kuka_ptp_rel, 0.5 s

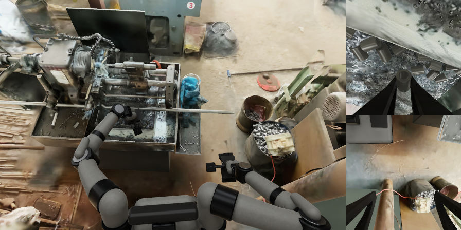R joints -62 110 -94 -141 -10 19 -39, 216 -292 144, 13 7 -99, 99 0 13, 89. L joints -54 31 -54 -70 -56 -40 -63, 542 175 96, 19 11 -98, -32 95 4, 19. Camera -38 -24 1223, 47 -3 -88, -6 -100 0

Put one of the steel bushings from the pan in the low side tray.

L: PTP_REL {A1 -1.63, A2 3.15, A3 -2.05, A4 -5.45, A5 4.24, A6 2.18, A7 -2.43}
L: GRIP(0.0)
